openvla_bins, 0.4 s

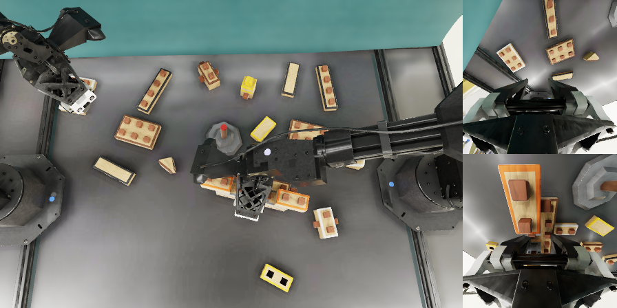R 50 75 669, 3 31 95, 25 -92 29, 46. L -320 -115 616, -1 27 96, 78 61 -17, 50. Camera 704, 1 -29 -96

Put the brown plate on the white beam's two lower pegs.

127 129 125 128 128 128 255 128 128 128 128 128 128 210
